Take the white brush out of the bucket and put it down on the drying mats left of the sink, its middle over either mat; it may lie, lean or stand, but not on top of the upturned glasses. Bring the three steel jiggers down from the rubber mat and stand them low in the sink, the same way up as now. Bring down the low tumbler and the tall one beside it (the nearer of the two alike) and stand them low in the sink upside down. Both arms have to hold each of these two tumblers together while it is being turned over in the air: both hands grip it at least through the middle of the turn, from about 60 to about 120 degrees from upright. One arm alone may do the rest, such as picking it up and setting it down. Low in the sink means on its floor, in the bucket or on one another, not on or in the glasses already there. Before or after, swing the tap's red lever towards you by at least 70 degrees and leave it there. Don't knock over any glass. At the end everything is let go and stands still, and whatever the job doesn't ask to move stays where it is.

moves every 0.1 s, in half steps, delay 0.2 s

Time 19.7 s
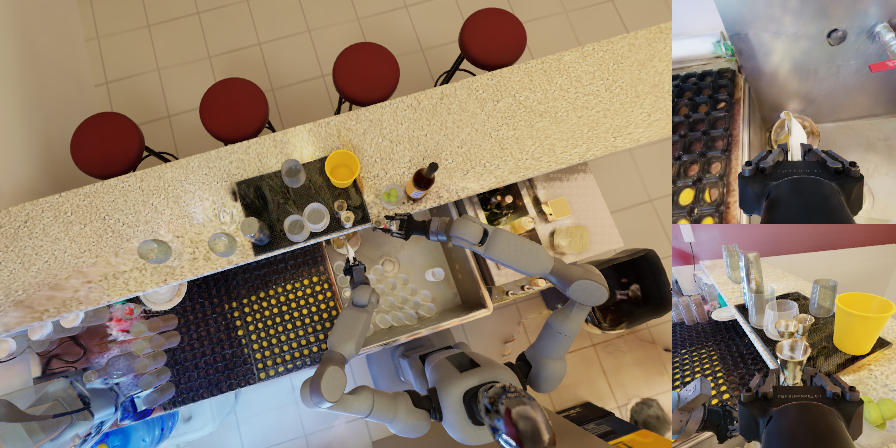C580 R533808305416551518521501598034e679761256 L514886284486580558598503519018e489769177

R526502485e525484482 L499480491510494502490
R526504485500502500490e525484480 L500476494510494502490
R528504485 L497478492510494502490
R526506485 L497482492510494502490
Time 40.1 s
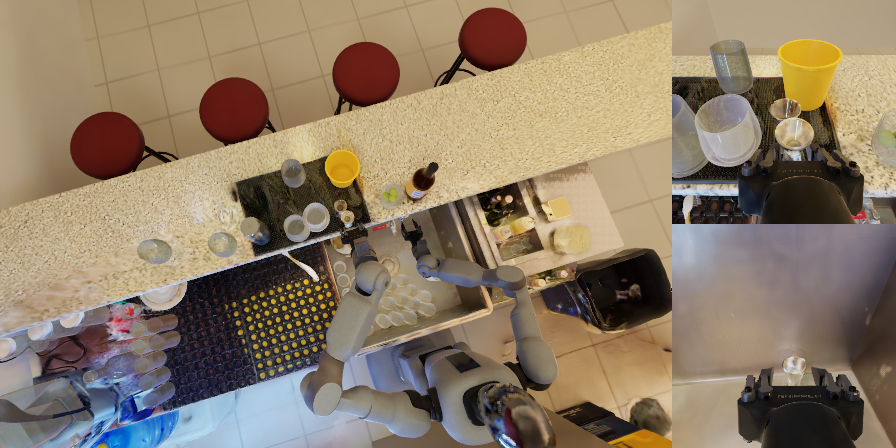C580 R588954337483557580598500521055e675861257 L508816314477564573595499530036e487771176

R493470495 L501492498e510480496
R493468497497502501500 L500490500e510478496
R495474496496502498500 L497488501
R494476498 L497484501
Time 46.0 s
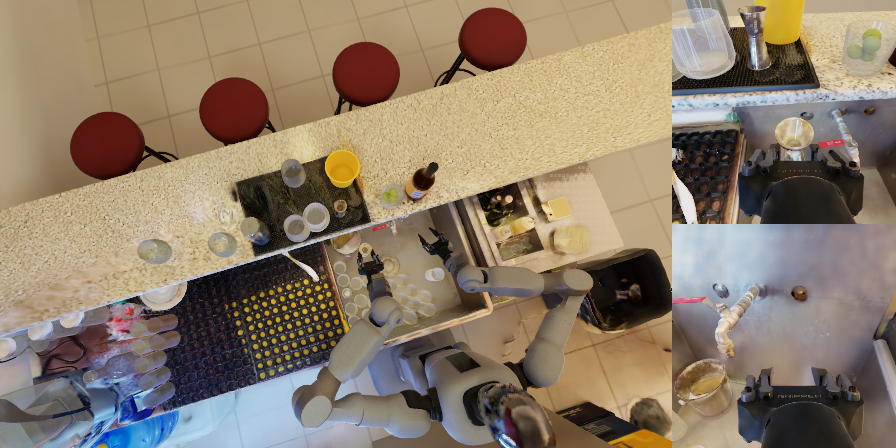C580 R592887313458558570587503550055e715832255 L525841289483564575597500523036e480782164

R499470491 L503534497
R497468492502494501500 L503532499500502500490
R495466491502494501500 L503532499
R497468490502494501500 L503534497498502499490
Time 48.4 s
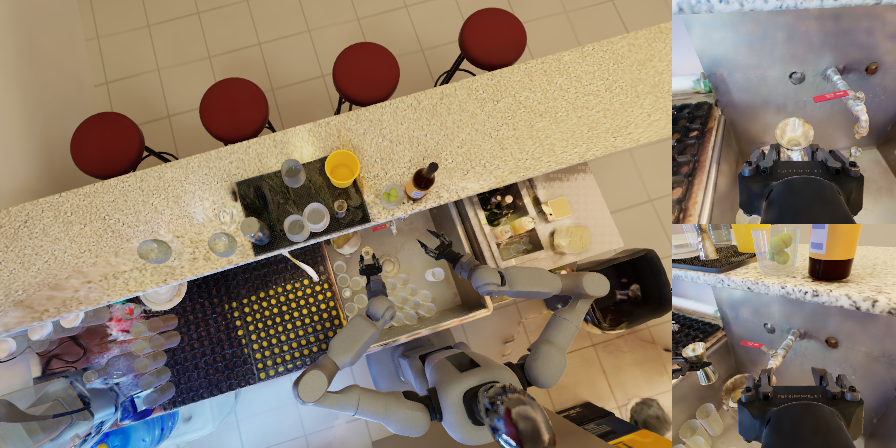C580 R582854304440552561573503569055e718820255 L531876290490564576599499514035e477797172

R479474498502496501500 L503532503
R479476498502494501500 L500530504
R481476499502494501500 L500532504500502500490e501520509
R479474498502494501500 L503532503e499522508
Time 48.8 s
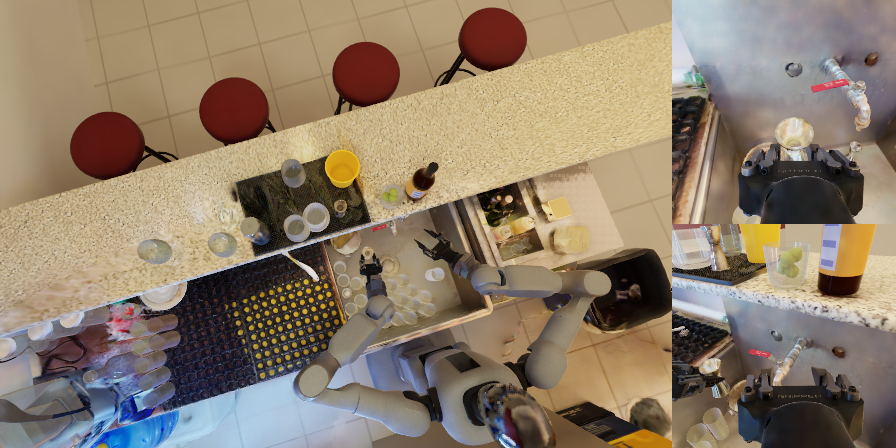C580 R578849303438551559570503571055e716816257 L532882291491564576599500513035e478798175

R477474497501494503500e490470509 L500532504
R477472497e491466507 L501530507
R481474499502496501500 L503530508500502500490
R479476498502494501500 L502532505
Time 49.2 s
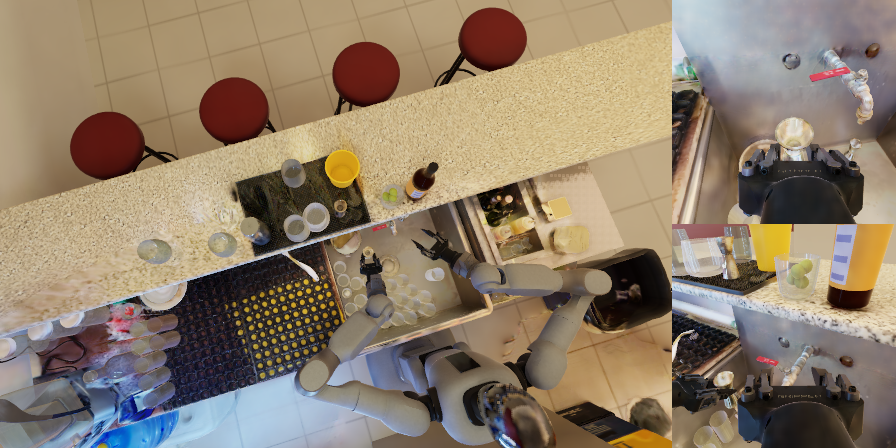C580 R574844303435550557567503574055e714813258 L533888292492564576599499511035e478801177

R481476499502494501500 L501532507
R479474498502494501500 L503532508
R478474495e489466506 L503530508499502502490
R477474497499496502500e488462504 L501530507e503522510
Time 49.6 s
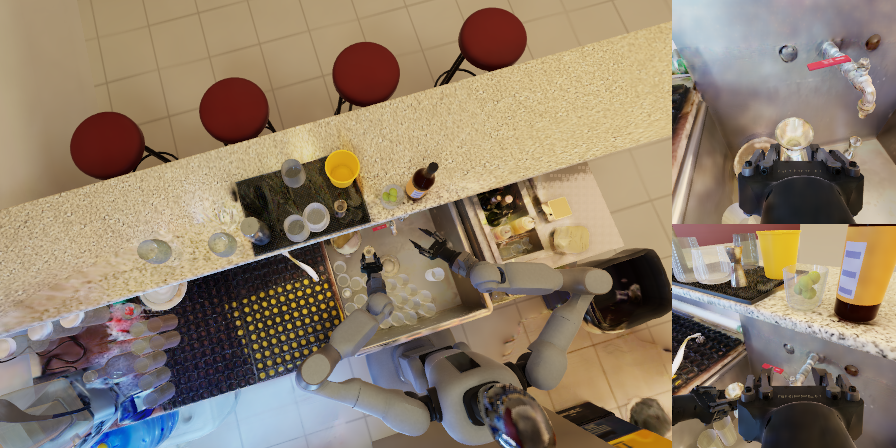C580 R571840302433549555565502576055e712809260 L534893293493564576599499510035e479803181

R479474498502494501500 L503530508e503524510
R480476501502494501500 L503530508498502499490
R479476498 L504528510
R479474498502496501500 L500528511
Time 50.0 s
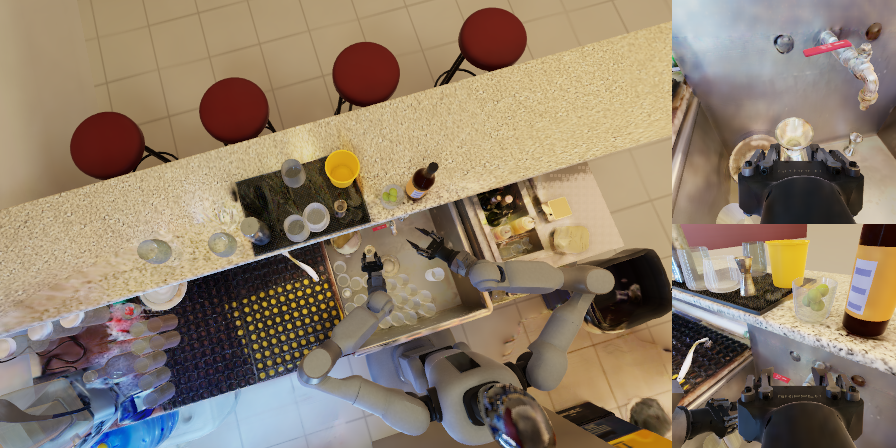C580 R567835301431549553562502578055e710804261 L536899295494564576600500509035e480807184

R480472496502494501500e491466501 L504530510
R479474498501494503500e492460499 L502530512
R480472501502496501500 L504530512500502500490
R481478499502496501500 L504530512
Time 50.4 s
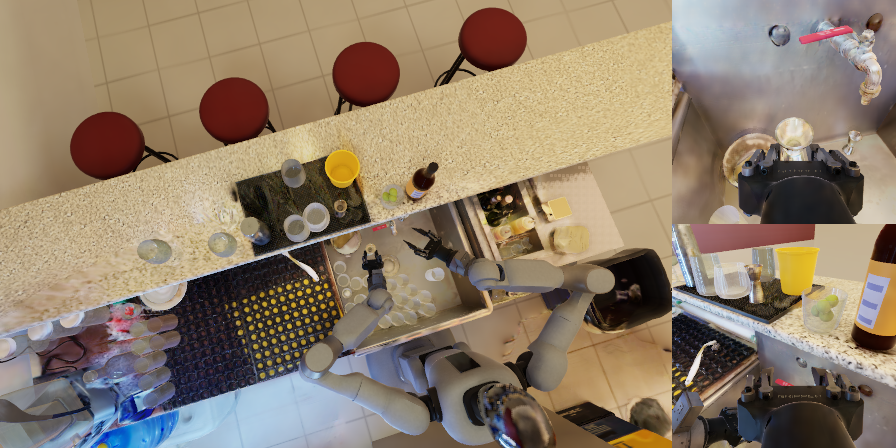C580 R563830301429548551559502581055e708800261 L537904297494565576600499508035e481809188

R480476496502494501500 L502528512
R479474498502494501500 L504528512
R477472499e486464498 L504528512499502502490e506524511
R477474499501496503500e486458497 L505528513e506526511
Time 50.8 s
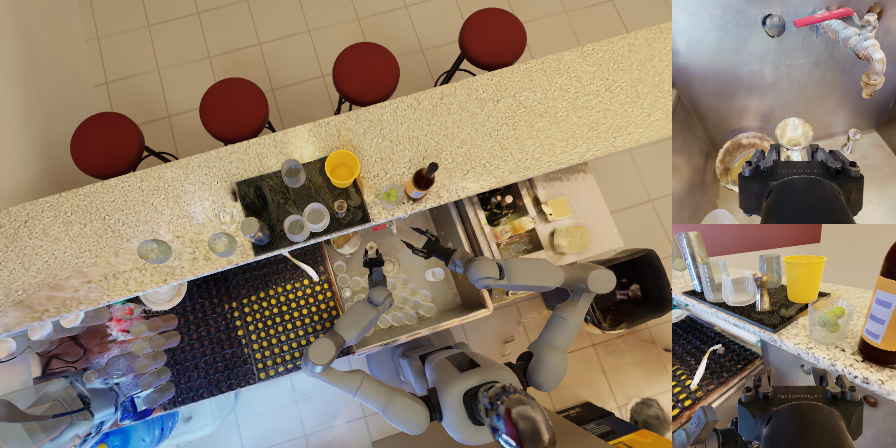C580 R560826300427547549556502583055e706796262 L539909300495564576600499507035e483811191

R478476500502494501500 L505528515
R482478501 L505526515
R480478501500496500500 L505526515500502500490
R478476500502494501500 L505526515
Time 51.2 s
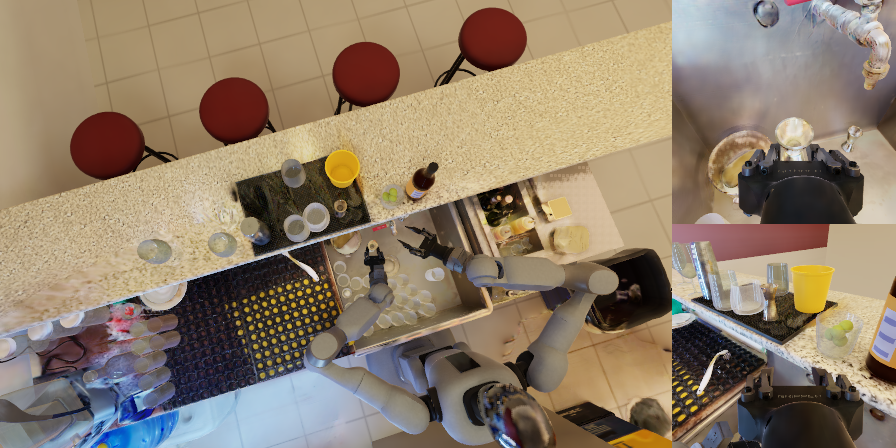C580 R556821300425546547554502584055e704791262 L540913302496565576600500506035e484815194

R478478502e484466496 L502526516
R478478502502496501500e483458493 L505526515
R480480501 L505524515
R483484506500498500496 L505526515500502500490
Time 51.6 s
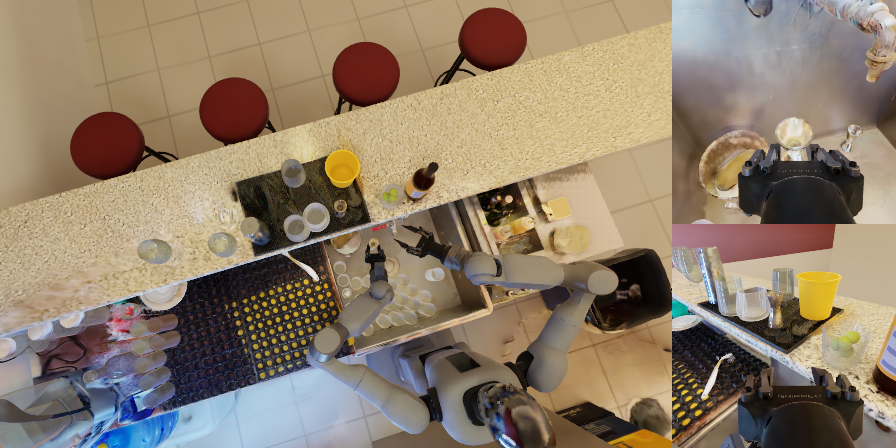C580 R552817300423546545551501586055e701787262 L542919305497565576600500504035e487818198

R480486502 L504526517
R479486504500496500500e482472497 L502528516
R477484504e483468495 L505528515e510528508
R482486508 L503526514e509528506
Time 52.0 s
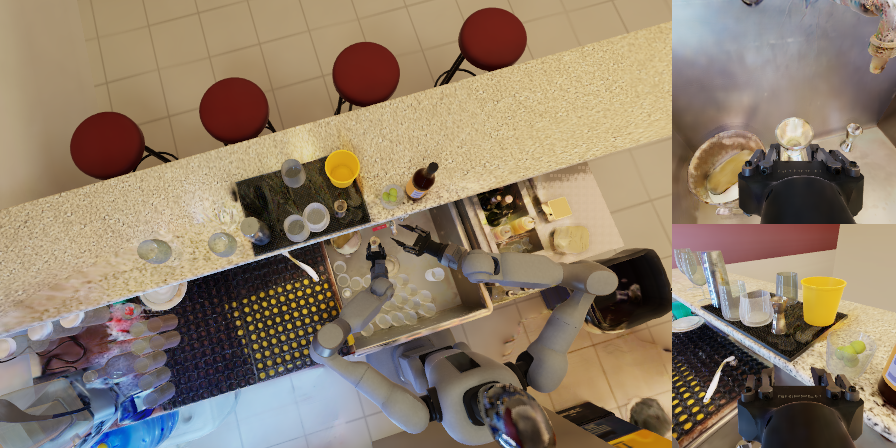C580 R548814300422546543549501587052e698783262 L544923308498565576600499503035e489821201

R483490506 L503526514500500500490
R483492506500498500500 L505524515
R481492505e483474495 L505526515500502500490
R480492507e481470492 L507526516
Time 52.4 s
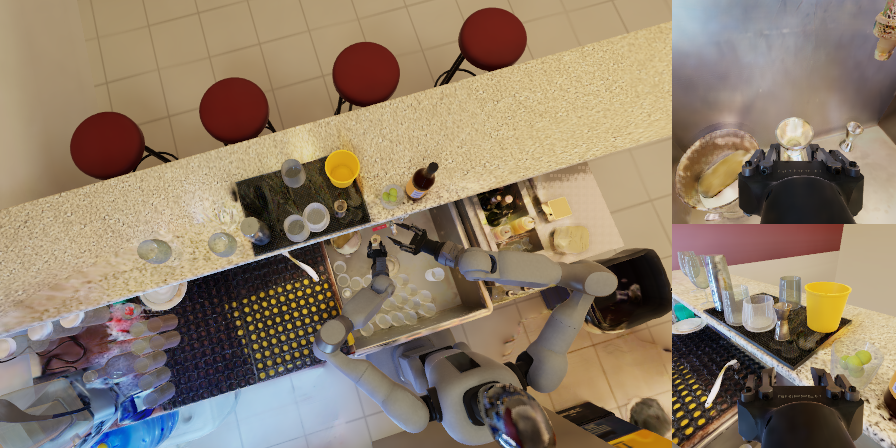C580 R545812301422546543548501588052e695779262 L546927311498565576600499503035e491825203

R482492508 L502526516
R484494508500498500500 L505526515
R482494508 L502526516
R484496508e481476494 L505526515500502500490
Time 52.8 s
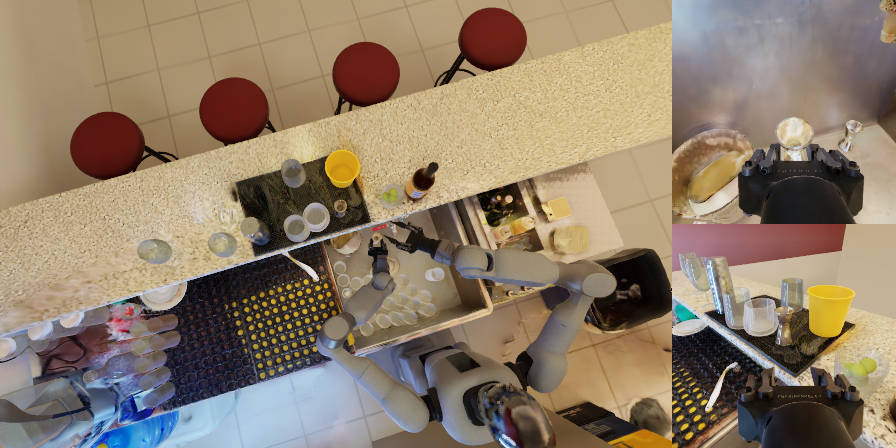C580 R541810302421546541547501588052e691775261 L548933314499565576600499502035e495828207

R483498506e477472493 L502526516
R484494508 L503526514
R483496510 L503526514e513528505
R481498510501500498500 L505526515e514530503
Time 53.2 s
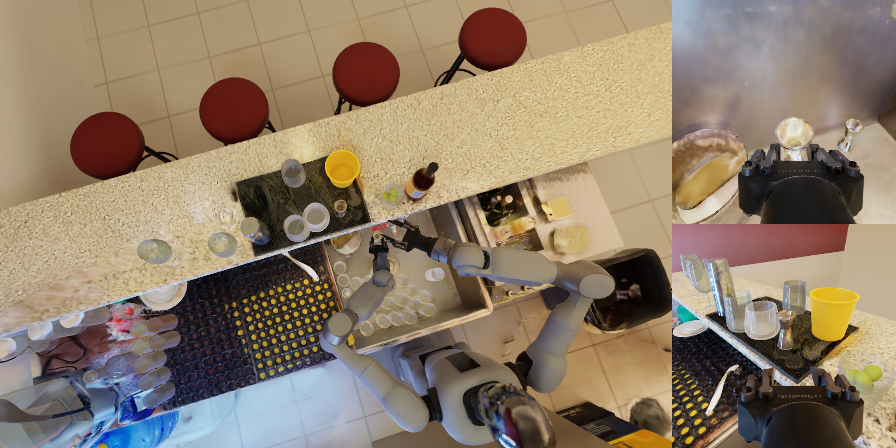C580 R538809303421546541546501589052e688772260 L549937317500564576600499500035e497831209

R481500510 L503528514499500502490
R482500508e476480495 L505528515
R484500508e479478494 L503526514500502500490
R483498510501500498500 L503526514
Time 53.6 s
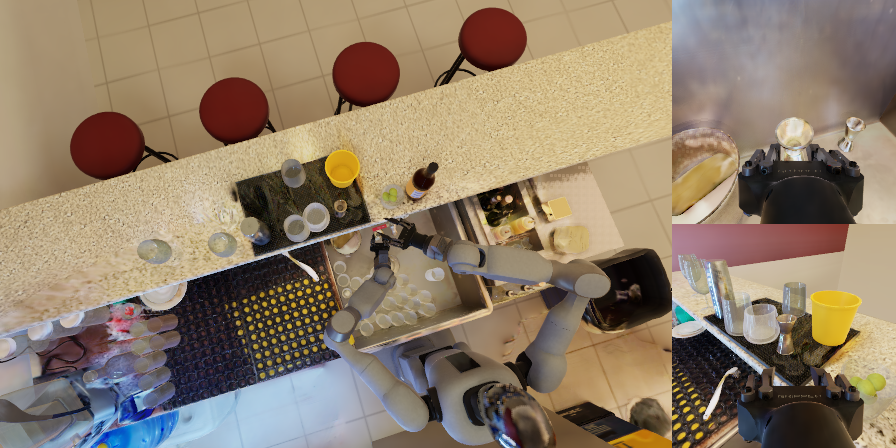C580 R534809305421546541546501589052e684771261 L551942320500564577600499500035e501836211

R483498510 L500526515
R481498510 L505528515
R481500510 L503528514499500502490
R484502508498500499500e477484493 L503526514
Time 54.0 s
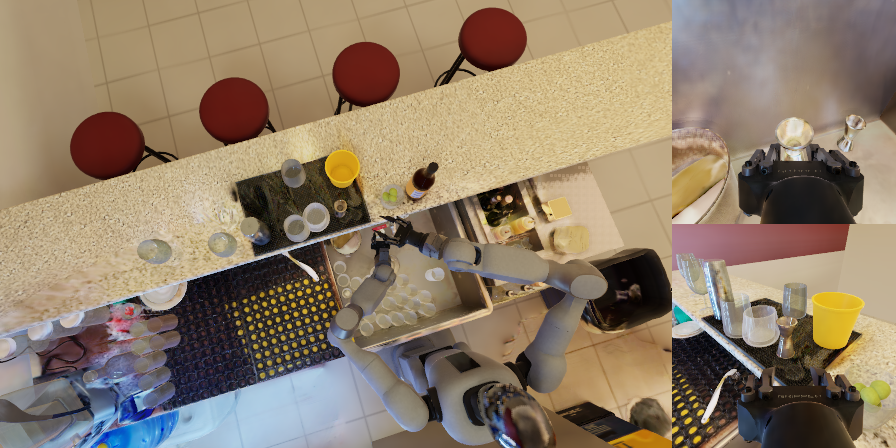C580 R531808306422547541546500589052e680768260 L553947323502564577600499499035e504839213

R484502508e477480493 L503526514
R483496510 L503528514500502500490e517528500
R483498510501500498500 L503528514e516528498
R481498510 L499530513
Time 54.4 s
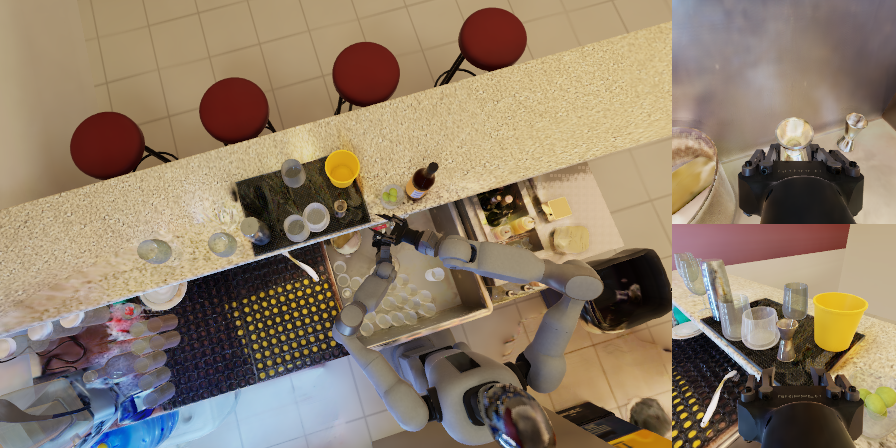C580 R528808308422547541546501589051e676766260 L555951326502564577600499498035e509842215

R483500510 L504526512
R483502510 L502528512
R483502510498500499500 L499528513
R481502510e474488494 L500530511499502502490
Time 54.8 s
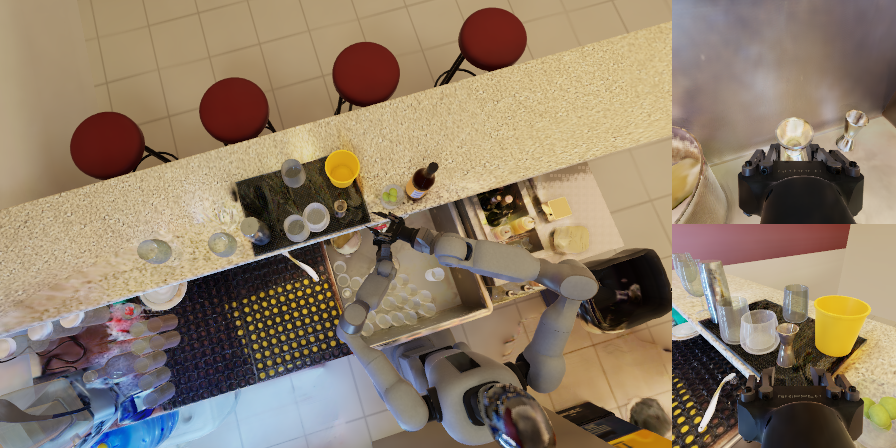C580 R525808310422548541546500589051e672766260 L557956329503564577600499497035e513847216

R481500510e474488494 L499530513
R483498510 L498530510
R485496511501500498500 L496530505
R485500509 L495528502e515528491
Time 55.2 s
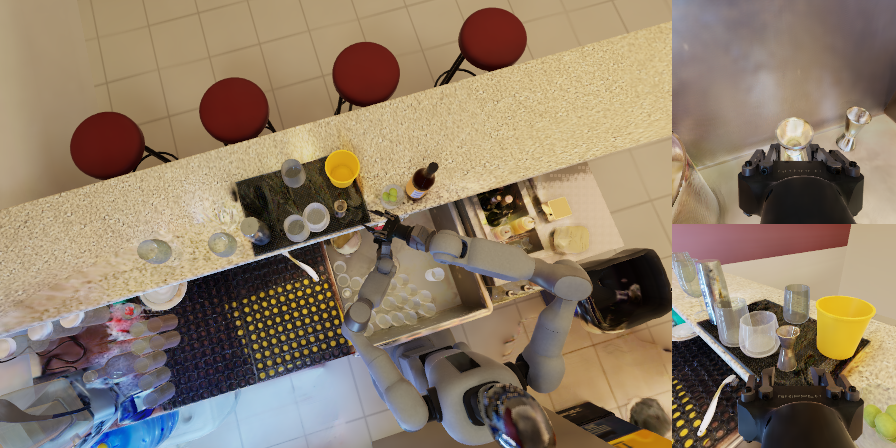C580 R521808311422548540546501589051e668765259 L558961332504564577600499496035e517851217

R485500509 L495526502e513528490
R486502507 L496526500
R489502506 L497522501
R489502506 L496520500
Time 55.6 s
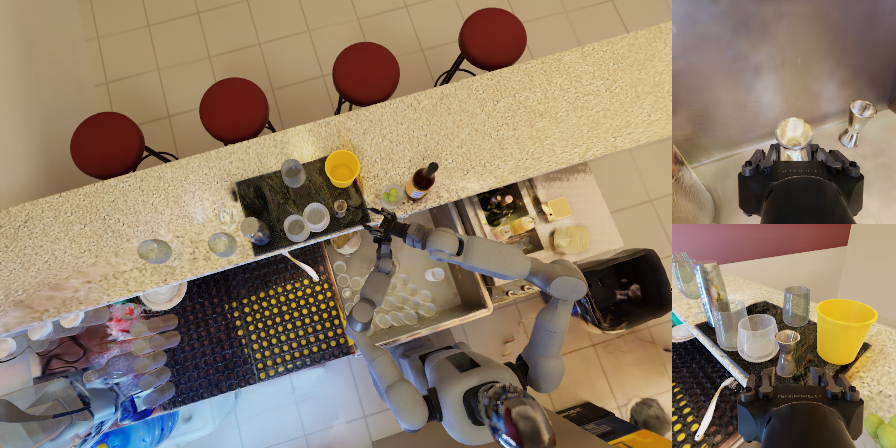C580 R518807313422549540546500589051e665765259 L559966333504564577600500496035e521855216

R490502504499500497500 L496518500
R492502503 L497512501
R492500503 L496512500
R492500503 L496514498
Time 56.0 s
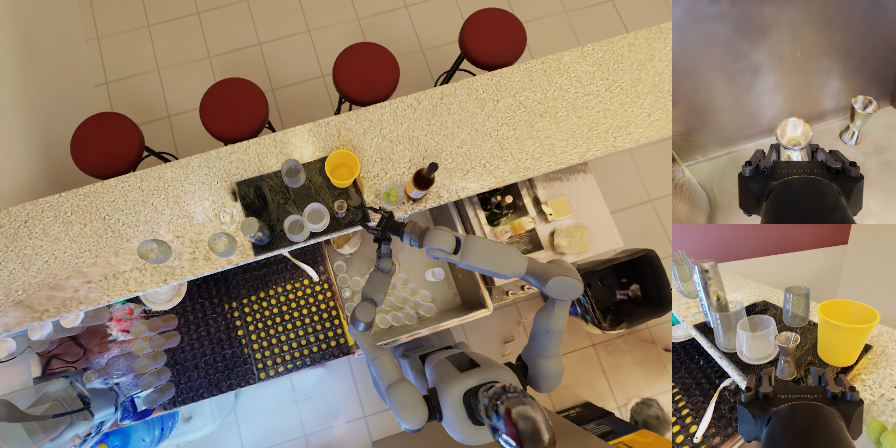C580 R517808314423550540546500589051e662765259 L559969333503564576600500496035e523857217

R492502503 L497516497
R492502503 L497514497
R492502503 L497512497e503518488
R492502503 L496514498e503518488
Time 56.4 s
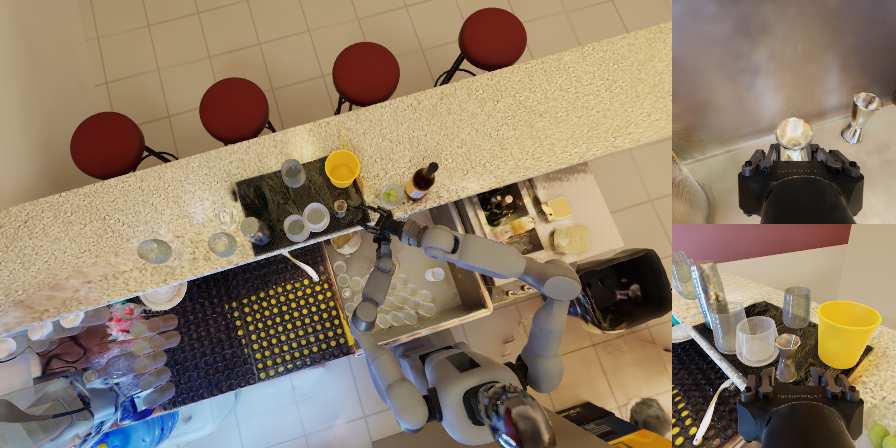C580 R515807315423550540546500589051e661765259 L559971333503564577600500496035e525859216

R492502503 L493518495
R491502505e485492494 L491516496
R490502504e485492494 L497514497
R491498505 L497514497
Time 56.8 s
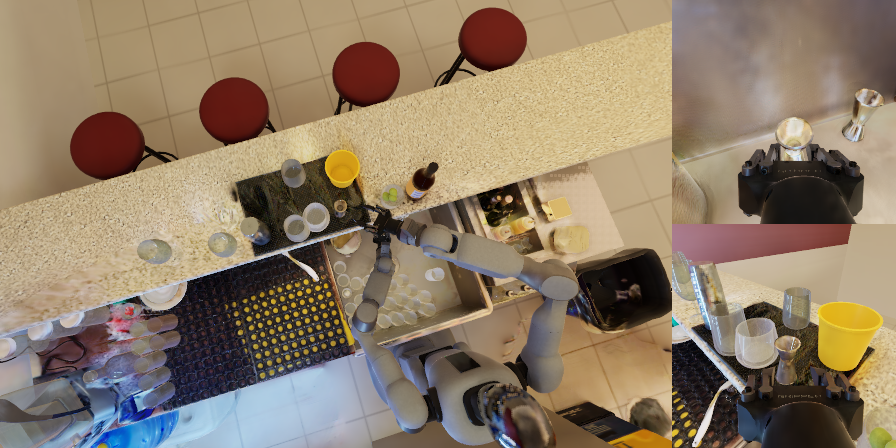C580 R514808315423550540546501589051e659765259 L559973333503564577600500496035e526861215

R491496505 L496514498
R494500504 L496512498
R496502500 L496508498
L495508496
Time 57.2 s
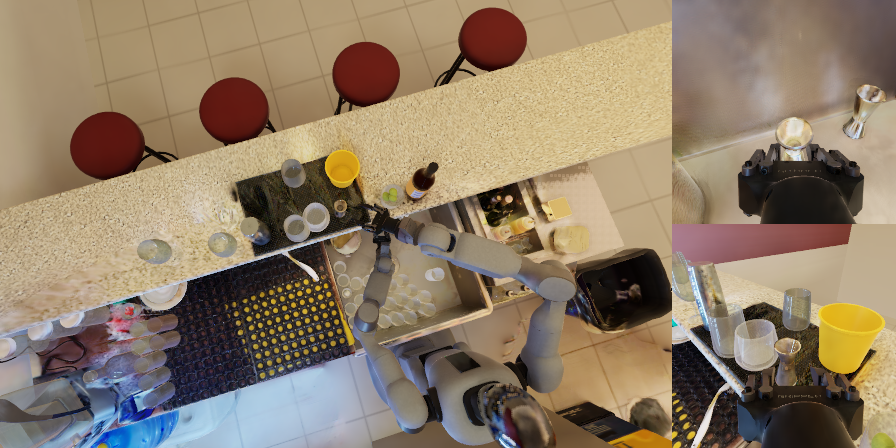C580 R513807316423550540546500589051e658764259 L559974333503564577600500496035e528862215

L496508494
L496508494
L498508495
L498506495
L499506493
L499506493
L498506495
L498506495
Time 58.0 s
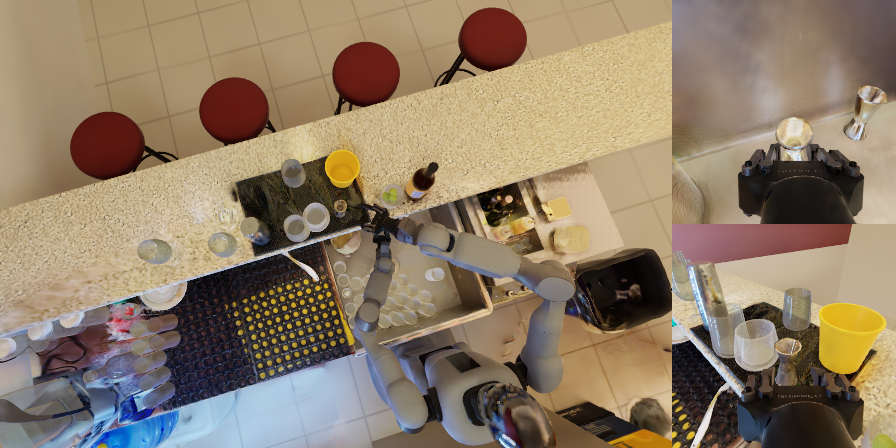C580 R512808316423550540546500589051e657764259 L559974334503564577600500496035e528862215

R490506503 L498506495498500499521
R481512505 L498506495498500499521
R474518505 L498504495500500500518
R474518505 L498492506502500501506
R485510505 L500492506
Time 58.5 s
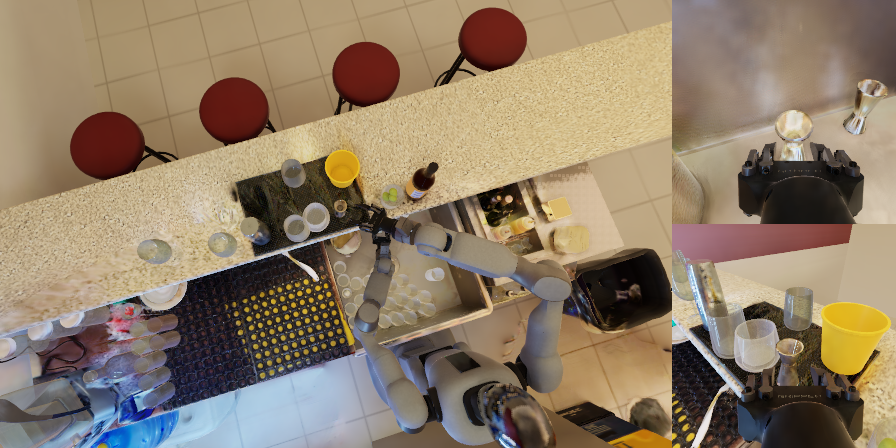C580 R510809316423550540546500589051e655765259 L559976332503565576600500496051e528863215

R486510507 L501486498
R482510512 L501482487
R476516512 L501480481
R483512510 L506484485
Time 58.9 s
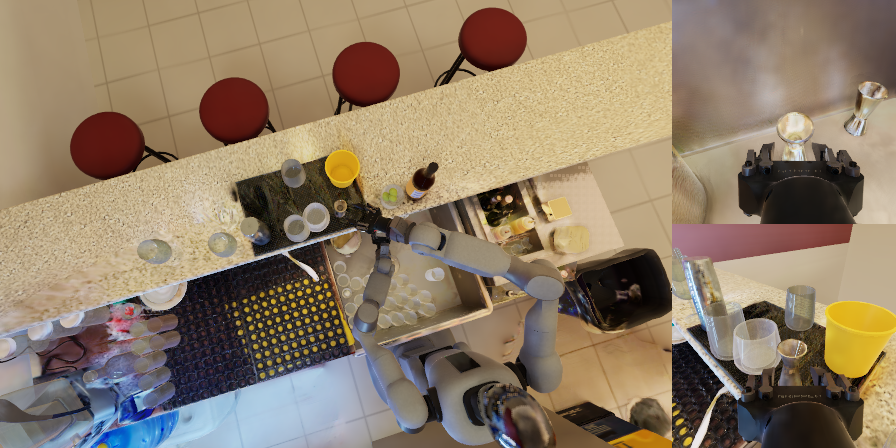C580 R506811317423550540546500589051e651767259 L558975332503565576600500496054e527862215

R485510511 L507482488e476498486
R482510512 L506478485e470498483
R478514511e477526508 L504478480
R483512510e482526508 L508482480
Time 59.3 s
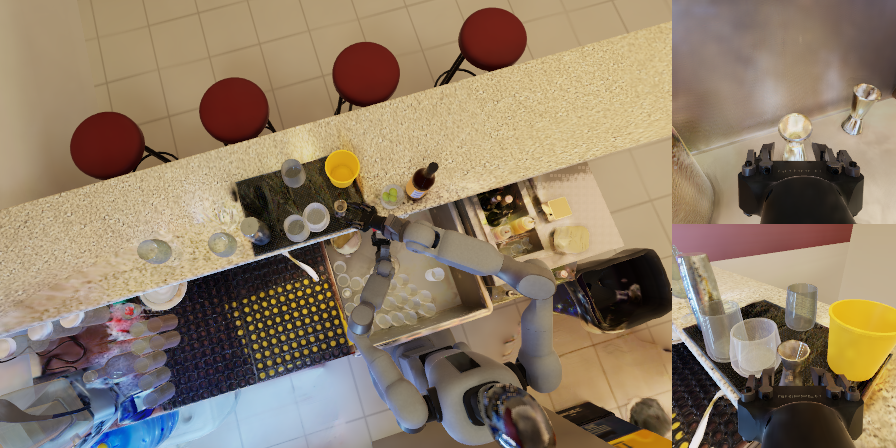C580 R503814319423550540546500589051e647769260 L558972329503564577600501496054e522861213

R489506506 L508476486
R491500505 L504474484
R494500504 L504472484
R495504502 L505474483
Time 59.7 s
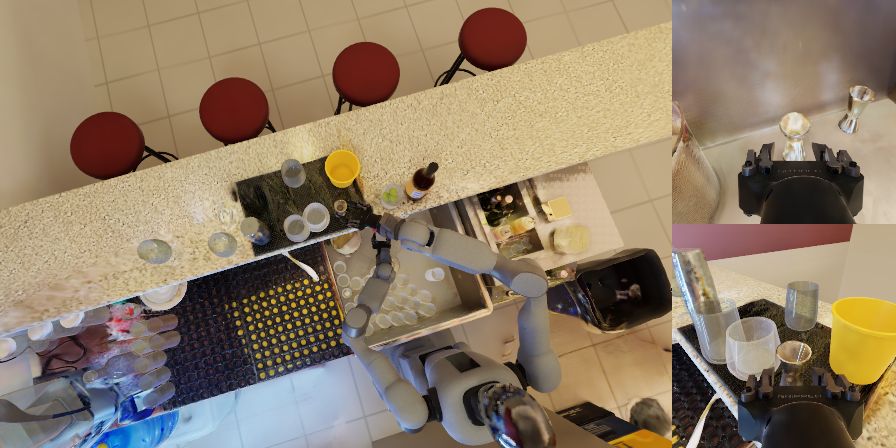C580 R500816321423550540546500589051e643773261 L557967325503565576600500496054e516858210

R496504500 L506480490
R497502501498500499460 L506480490
R500500500498500499460 L503474488
R500496500500500500460 L501470487
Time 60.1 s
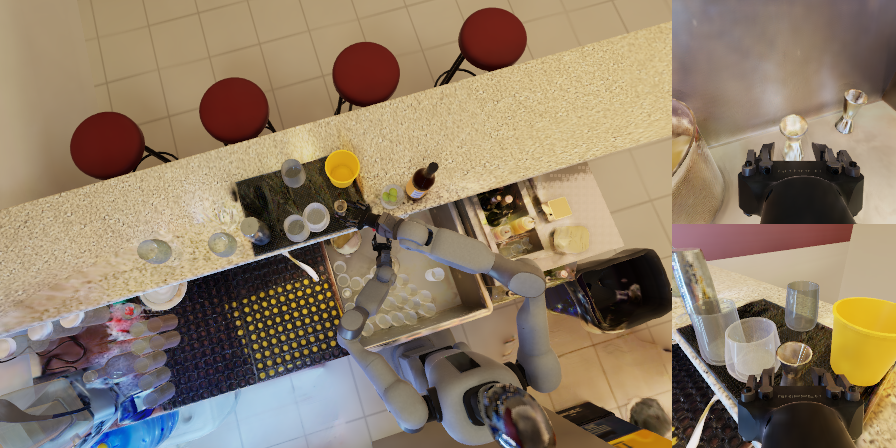C580 R499817321423550540546500589047e642774261 L558963322503565576600500496054e511856209

R498496499502500501470 L503470486
R498498499500500500470 L506472485e479494483
R500498500500500500470 L504482491e485500485
R501494503 L506482490
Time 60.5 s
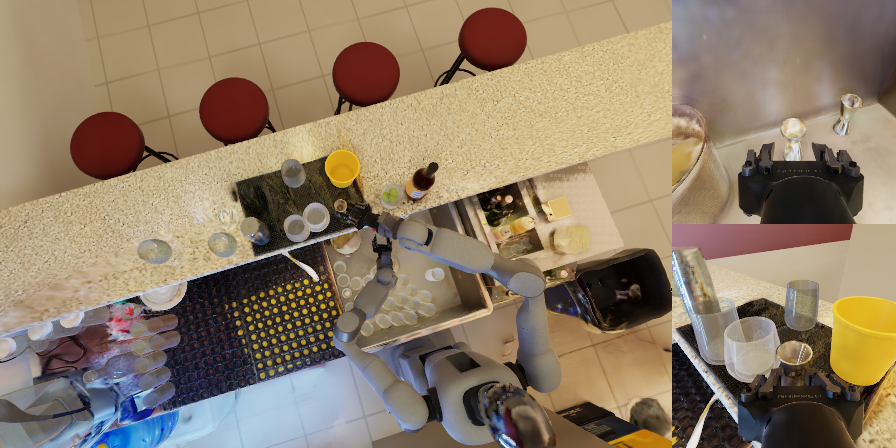C580 R499817321423551540546500589031e642774261 L557958320503564576600500496054e507853207

R501490503 L503480486
R501486503 L503474488
R500486500 L503474493
R498488499 L503476493
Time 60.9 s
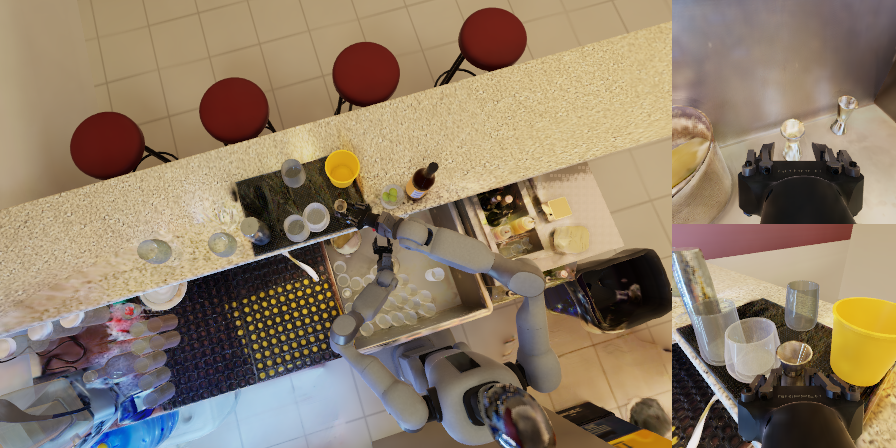C580 R499816322423551540546500589031e642774261 L557954317503565576600500496054e504852205

R500488500 L501478492
R500492500 L502482494
R510478496 L502462484
R522460489 L501440472
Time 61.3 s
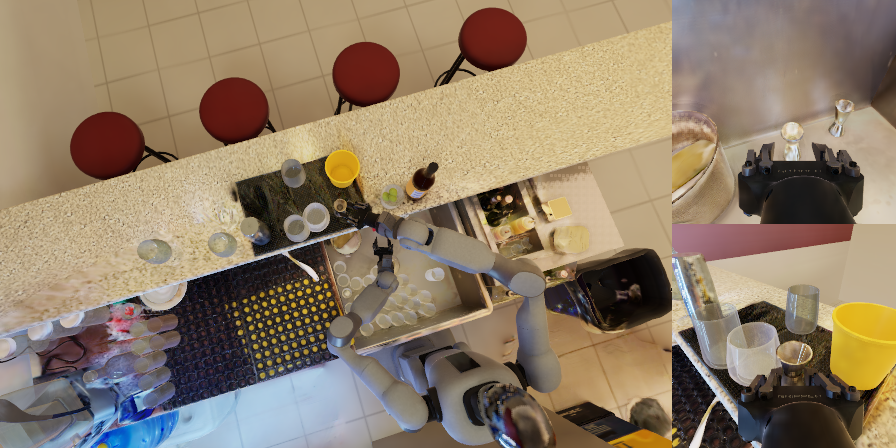C580 R498814321423550540546500589031e642774261 L557950316503565576600500496054e501850203

R516466492 L505454483e475490477
R506486496 L513482495e493504486
R500502496 L506502496
hold
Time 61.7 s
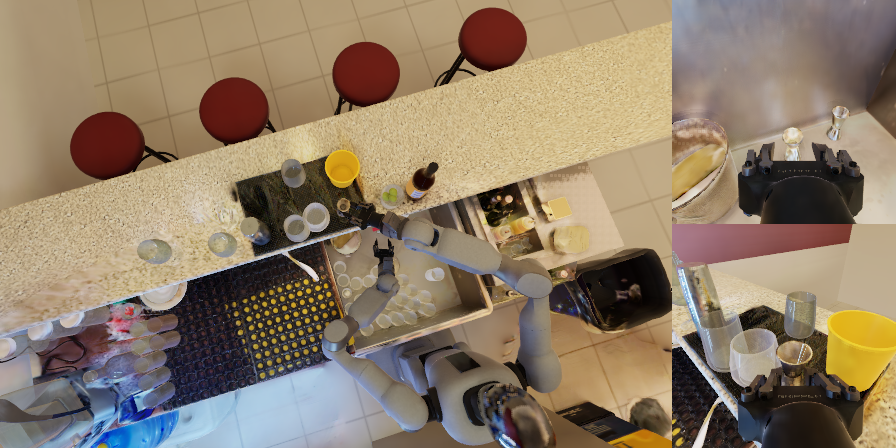C580 R501809320423550540546500589031e645771260 L557942313503564577600500496054e497847200

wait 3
R511500494 L495492496
R520500489 L492484493
R526498485 L490480492
R525496482 L492476493501498498500
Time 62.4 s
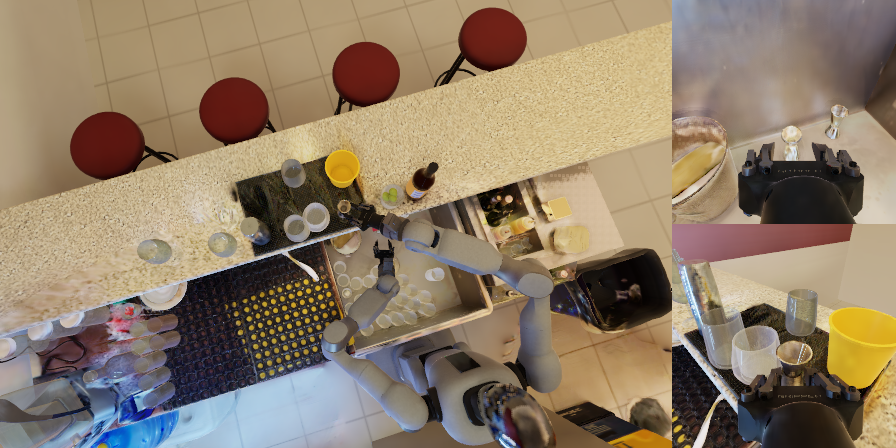C580 R502810319424551540546500589031e646771261 L557942311503565576600500496054e497847199

R524496484 L492478493
R522496483 L494478493
R524496484 L491478494500498500500
R525496482 L490478494
